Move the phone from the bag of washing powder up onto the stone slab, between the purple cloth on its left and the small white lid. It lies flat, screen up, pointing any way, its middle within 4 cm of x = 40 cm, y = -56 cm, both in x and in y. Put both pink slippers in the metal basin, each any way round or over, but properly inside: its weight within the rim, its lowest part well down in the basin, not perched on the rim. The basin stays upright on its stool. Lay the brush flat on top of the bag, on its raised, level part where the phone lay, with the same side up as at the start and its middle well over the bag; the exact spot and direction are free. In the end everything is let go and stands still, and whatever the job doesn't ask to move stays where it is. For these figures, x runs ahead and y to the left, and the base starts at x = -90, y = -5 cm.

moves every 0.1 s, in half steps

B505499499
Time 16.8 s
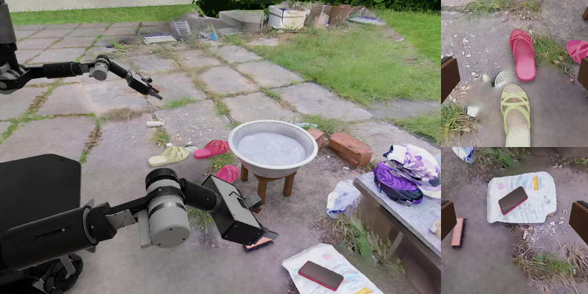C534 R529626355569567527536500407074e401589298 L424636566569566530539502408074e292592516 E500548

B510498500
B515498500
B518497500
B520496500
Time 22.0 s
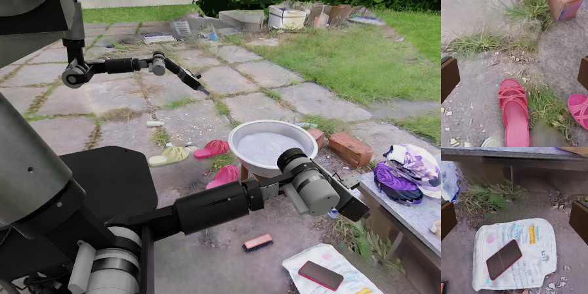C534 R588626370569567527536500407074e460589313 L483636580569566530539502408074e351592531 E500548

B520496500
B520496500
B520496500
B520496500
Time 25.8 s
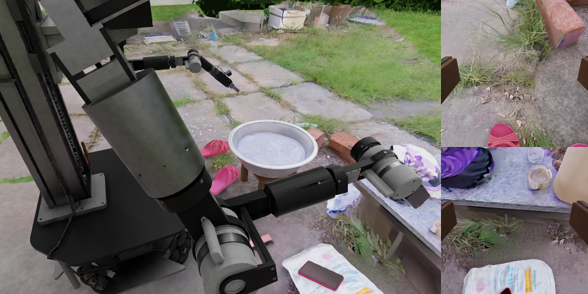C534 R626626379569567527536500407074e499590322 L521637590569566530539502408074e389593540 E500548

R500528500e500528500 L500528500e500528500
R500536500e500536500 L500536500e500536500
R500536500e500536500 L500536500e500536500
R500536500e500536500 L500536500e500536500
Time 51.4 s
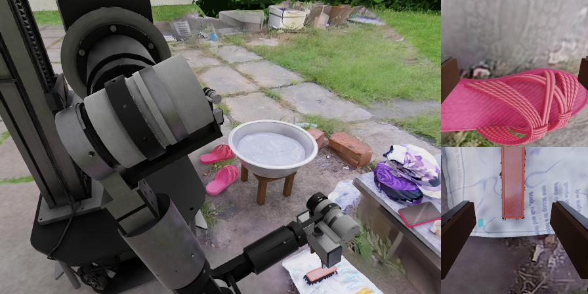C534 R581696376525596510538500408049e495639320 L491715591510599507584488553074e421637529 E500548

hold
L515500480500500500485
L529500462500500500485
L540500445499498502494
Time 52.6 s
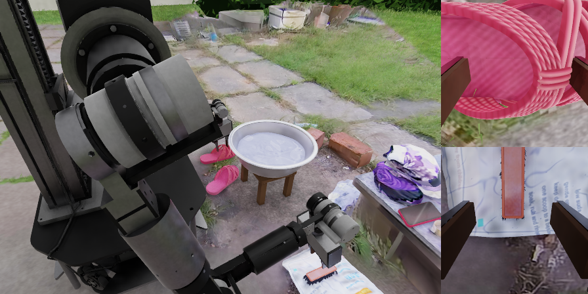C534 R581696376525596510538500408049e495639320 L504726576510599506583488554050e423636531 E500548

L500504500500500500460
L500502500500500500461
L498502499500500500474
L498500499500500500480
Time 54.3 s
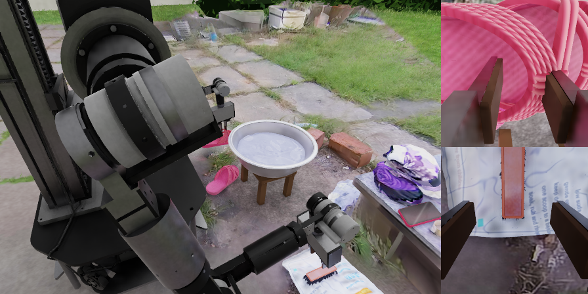C534 R581696376525596510538500408049e495639320 L506694572510599502588490547020e425635533 E500548

L522372483497514497490
L523374481499512497490e539484527
L525374480499510497490e547478532
L528374479497510497490
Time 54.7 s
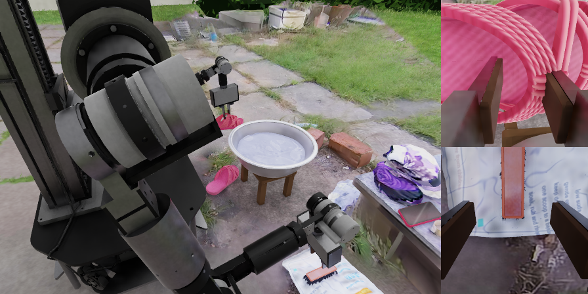C534 R581696376525596510538500408049e495639320 L510667567511599499592490539020e435631536 E500548

L533376472497512497490
L540380460497514497490
L546386452497516497490
L557408435494520498490e569452507
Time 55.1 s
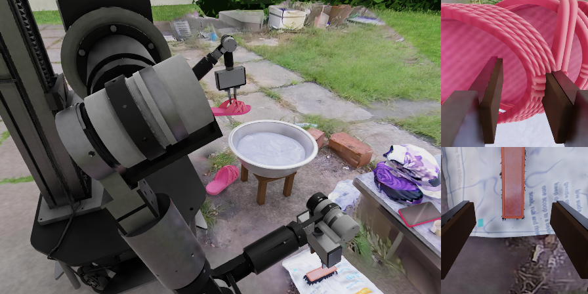C534 R581696376525596510538500408049e495639320 L519642557512599495595490529020e450622536 E500548

L568426420494520498490e563452504
L572462409496520498490
L576492399494520498490
L576512395494518498490
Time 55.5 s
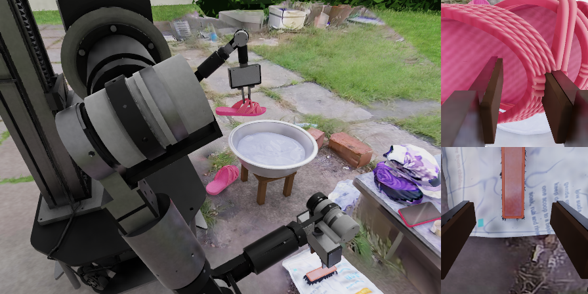C534 R581696376525596510538500408049e495639320 L535636537512599489598489515020e461614533 E500548

L573522396496516498490e526476494
L570532397496514498490e526476504
L568538403498512499490
L569540401497510501490
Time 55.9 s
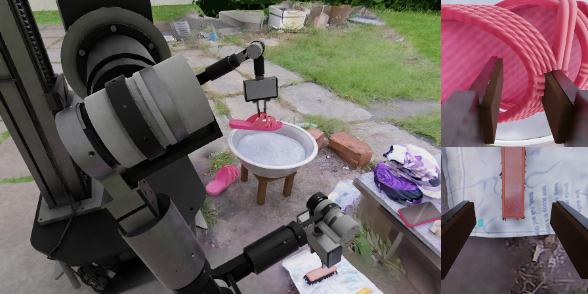C534 R581696376525596510538500408049e495639320 L551644515512598485599489505020e467608529 E500548

L569542401497510501490e538458486
L561542408498510499490e539454494
L557540420498510499490
L542530439498506499490
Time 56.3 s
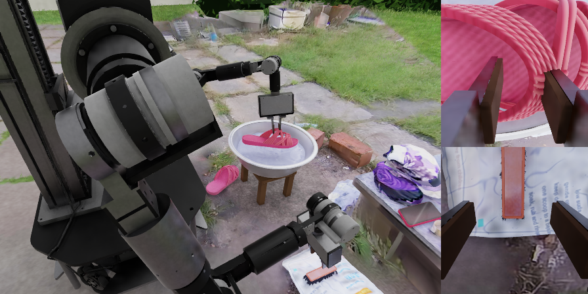C534 R581696376525596510538500408049e495639320 L564653496512598482599488499020e474599525 E500548

L528518459500506500490
L513508479e516478513
L502500494e509492521
L500500504
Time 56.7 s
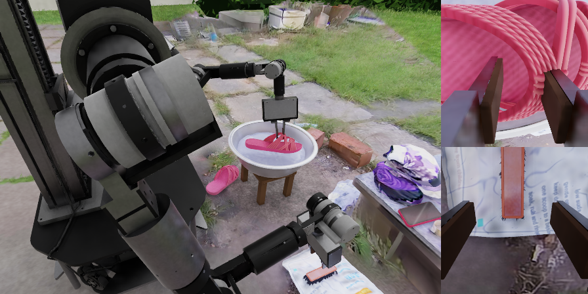C534 R581696376525596510538500407049e495639319 L566654492511598482599488496020e477595525 E500548

hold
hold
L500518500
L500538500
L499560502
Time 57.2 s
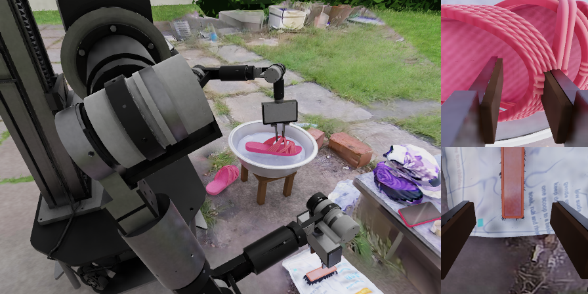C534 R581696376525596510538500407049e495639319 L566660492511598482599488497020e476596525 E500548

L499574502e498504525
L497566501e501500529
L499554508
L499540502500498500490
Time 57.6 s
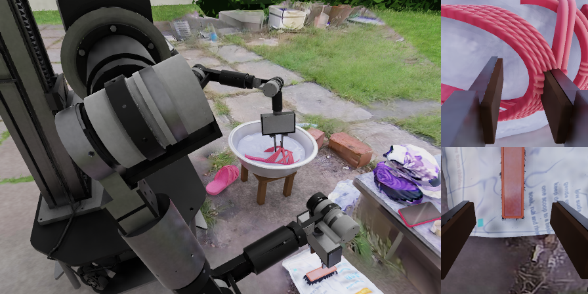C534 R581696376525596510538500407049e495639319 L566673492511598482599488497020e476596528 E500548

L498530499
L500516500500500500529e505494513
L500504500500500500529e505494515
L500500504500500500517
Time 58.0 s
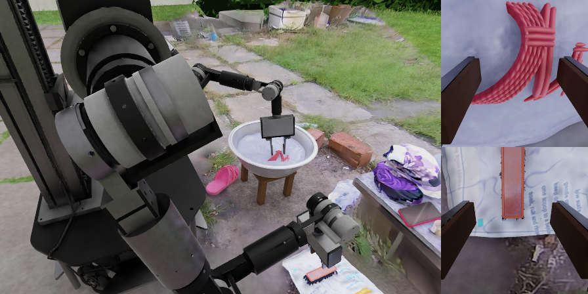C534 R581696376525596510538500407049e495639319 L566675492511598482599488498047e477596530 E500548

hold
hold
hold
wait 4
L499480502500500500527
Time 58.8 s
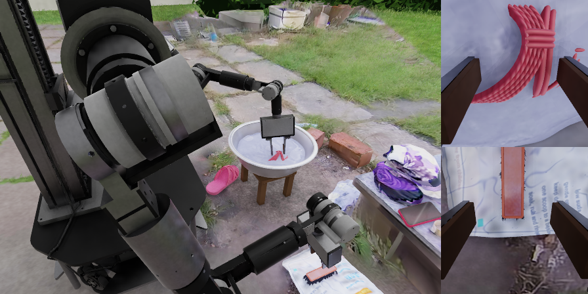C534 R581696376525596510538500407049e495639319 L566675492511598482599488497057e476596531 E500548

L498460504500500500527
L490450513500496500508
L479444524500492500500e488514556
L454448548498484499500e464538583
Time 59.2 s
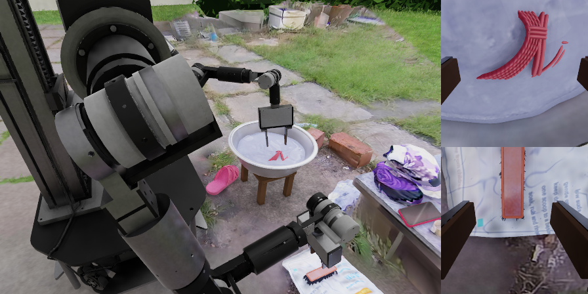C534 R581696376525596510538500407049e495639319 L562663496512598482599488502074e474599538 E500548

L434454572499478497500
L420468580499472497500
L414478579496470498500
L411486580496474498500
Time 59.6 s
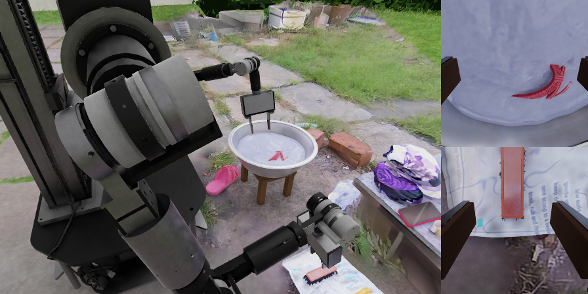C534 R581696376525596510538500407049e495639319 L545656513517597483597487522074e459612554 E500548

L408490581498476499500
L407494579498476499500
L407496579498478499500
L405510573496474498500
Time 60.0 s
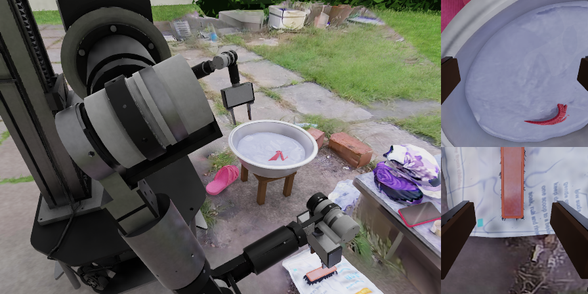C534 R581696376525596510538500407049e495639319 L525654530521597485591487539074e440622564 E500548

L403522568496470498500e391556503
L409550547497466501500e387562471
L421572524496464500500
L439594496496468498500
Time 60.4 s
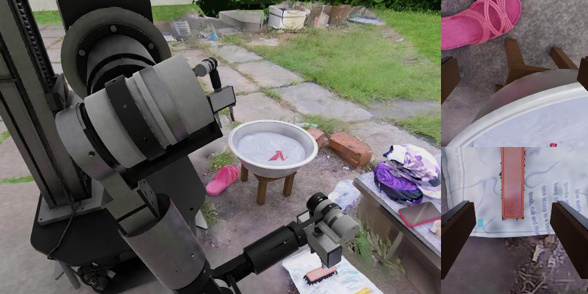C534 R581696376525596510538500408049e495639319 L508666539525596489578487561074e417634559 E500548

L453610477496470498500e402552397
L466616462497472501500e418546367
L474616453496472500500
L479614452496474500500
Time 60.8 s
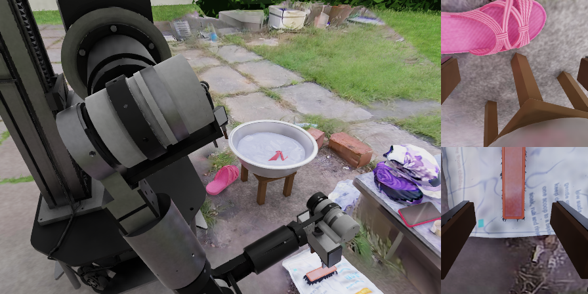C534 R581696376525596510538500408049e495639320 L502690531529595492563487577074e400641538 E500548

L478614454497474501500e454508375
L491604464497482501500e475502382
L500596470497490503500
L508570486
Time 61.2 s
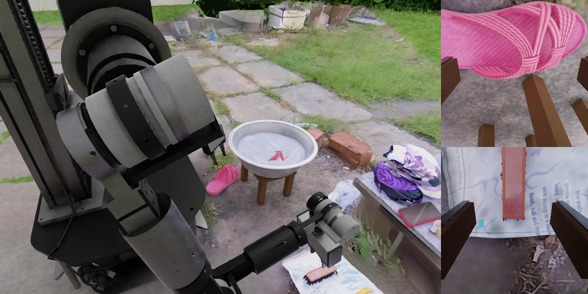C534 R581696376524596510538500408049e495639320 L501711525529595494554489584074e395642521 E500548

L509548493e510498476
L507522499e507498479
L501504498
hold
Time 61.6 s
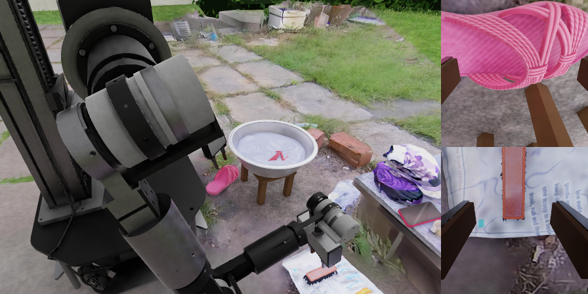C534 R581696376524596510538500408049e495639320 L502715524529596494553489584074e397641519 E500548

hold
hold
L514516493501494498486
L529532486501488498486
L526540489500492500494
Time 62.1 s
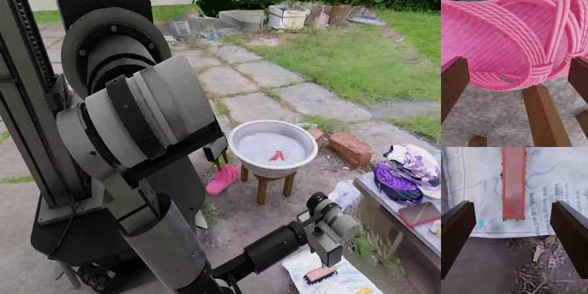C534 R581696376525596510538500408049e495639320 L506720523530595496549488586061e399641516 E500548

L519544495e524496484
L512536498e518496483
L508524497
L504512500500500500460
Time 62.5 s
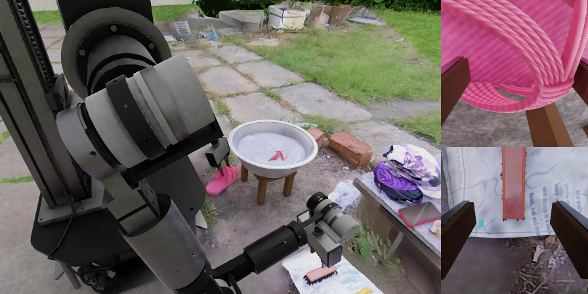C534 R581696376525596510538500408049e495639320 L508726522530595496549488586050e403640515 E500548

L502502501500500500460
L500500500500500500461
L500500500500500500474
L500502500500500500478
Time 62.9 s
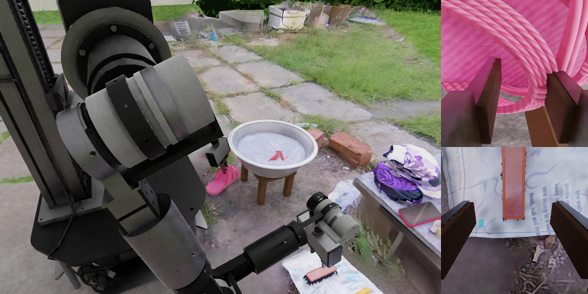C534 R581696376525596510538500408049e495639320 L509726522530595496549488586021e403640515 E500548

L500502500500500500479
L500500500500500500479
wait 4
L497480501
L497458503
L495430517500508500490
L494408534502514501490
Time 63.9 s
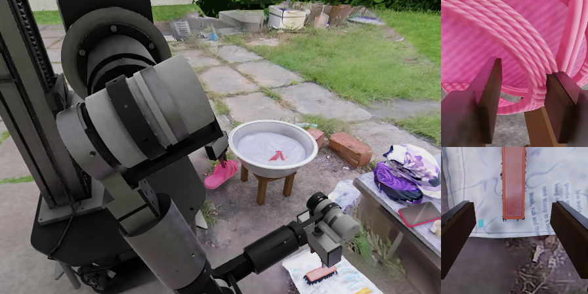C534 R581696376525596510538500408049e495639320 L507715525529596495553488584021e402641517 E500548

L496396550503516499490
L498392558503518499490
L497390559504520502490
L499388560504520502490
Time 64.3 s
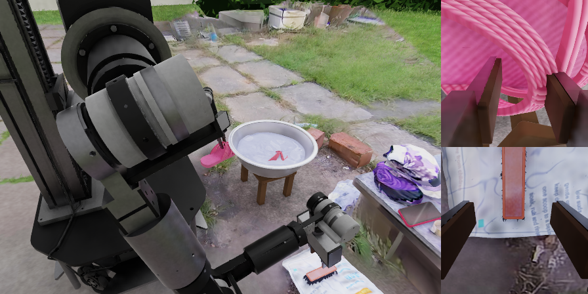C534 R581696376524596510538500408049e495639320 L505692537526596493564488576021e405641527 E500548

L501388561504520500490e536494571
L501388561504520500490e543490570
L504386558503520499490
L508384553503520499490
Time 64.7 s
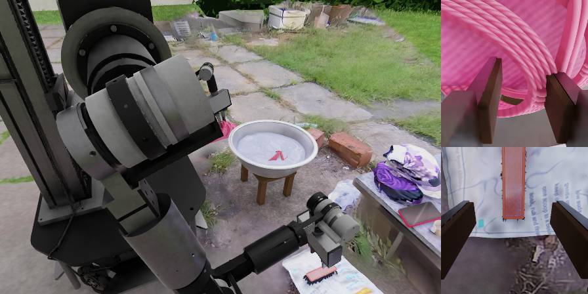C534 R581696376524596510538500408049e495639320 L505668549524597491575487565021e416638541 E500548

L522382541504522500490
L533380531504526500490e603458534
L554386505504530500490e614448517
L570396481504530500490
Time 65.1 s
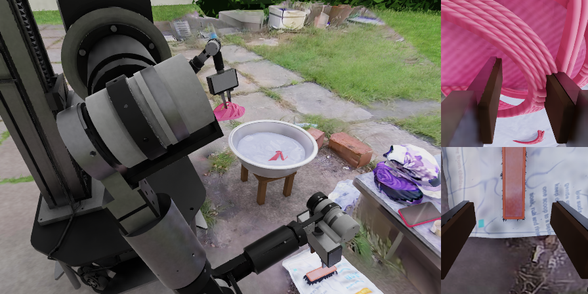C534 R581696376524596510538500408049e495639320 L513644552521597489587486547021e437629548 E500548

L581420456506530502490
L591442436506528502490
L594466424504526500490
L596480420504522500490
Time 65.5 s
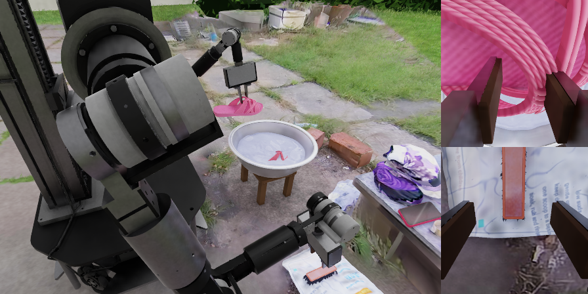C534 R581696376525596510538500408049e495639320 L532634538518598489595486528021e456616546 E500548

L597500423504522502490
L600514426503524503490
L595538438503524503490
L593554448504526502490e550442505
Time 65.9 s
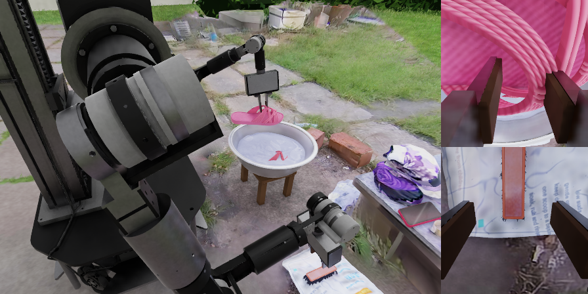C534 R581696376525596510538500408049e495639320 L554640523514598488599487510021e469605541 E500548

L578566463504522502490e543444511
L567570480506518502490
L547556487504514502490
L530538491502510501490
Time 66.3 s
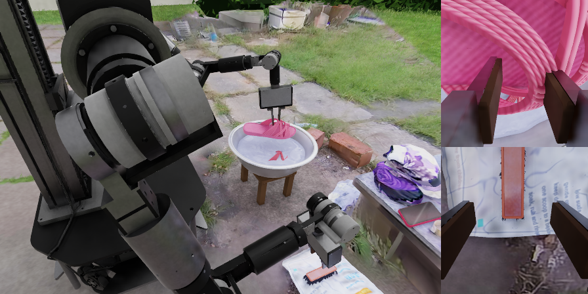C534 R581696376525596510538500408049e495639319 L566653518512599489599488497021e476596541 E500548

L512520496e511482509
Le505490513
hold
hold
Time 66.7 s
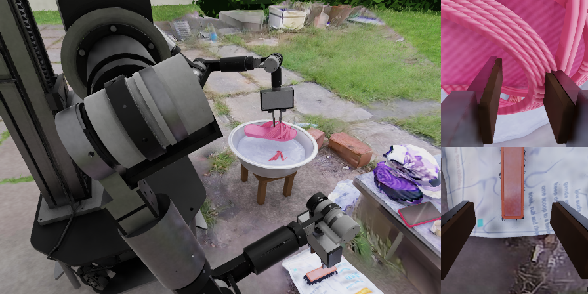C534 R581696376525596510538500407049e495639319 L567654518511599489599488496021e477594542 E500548

hold
L502516501
L502536501
L500560500
L498576499
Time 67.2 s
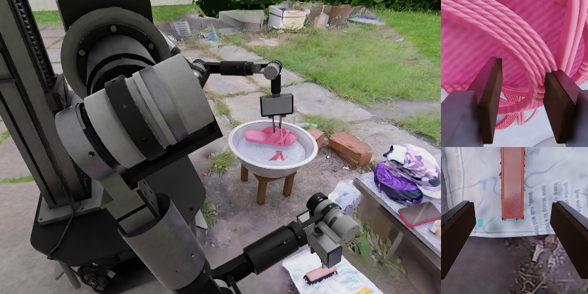C534 R581696376525596510538500407049e495639319 L568664518512599489599488496021e476595542 E500548

L498566499e497502507
L498552499e503496510
L498538504
L497530501
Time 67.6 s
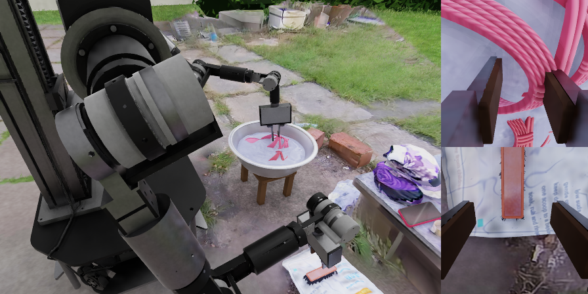C534 R581696376525596510538500407049e495639319 L568674518512599489599488496021e476596542 E500548

L500516500500500500528
L500504500500498500528
L500500500500500500517
hold
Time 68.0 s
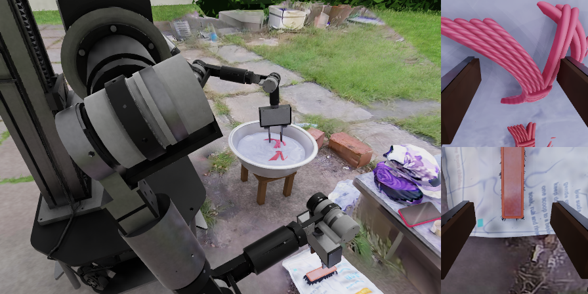C534 R581696376525596510538500407049e495639319 L568675518512599489599488496048e476596542 E500548

hold
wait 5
L497480501
L494460500
L487436505
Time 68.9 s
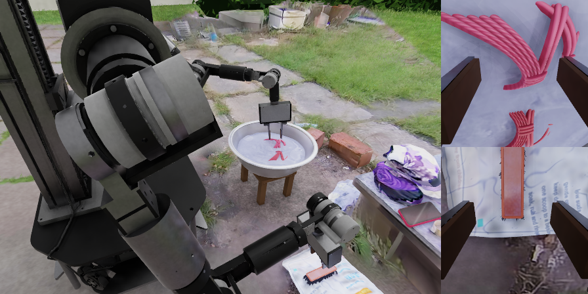C534 R581696376525596510538500407049e495639319 L566669518511599489599488496048e475596544 E500548

L479420513
L465410533e484504560
L450406549e477506573
L449412555
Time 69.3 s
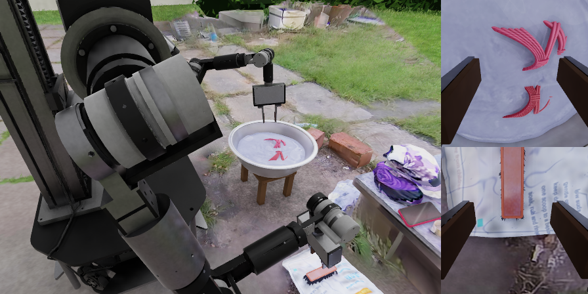C534 R581696376525596510538500407049e495639319 L558649525511599489599488496048e471598555 E500548

L452420549
L466442536
L477462525
L488480513
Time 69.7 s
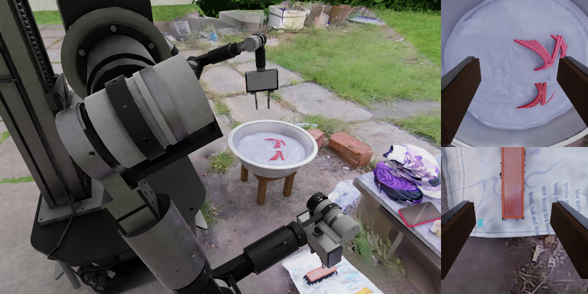C534 R581696376525596510538500408049e495639319 L551638532512599489599488496048e468598563 E500548

L498496504
hold
hold
hold
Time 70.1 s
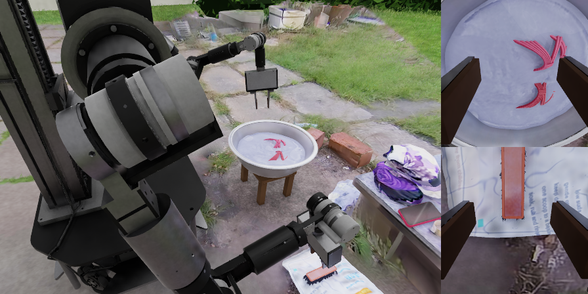C534 R581696376525596510538500408049e495639320 L551638533512599489599488496048e468598563 E500548

hold
hold
hold
hold
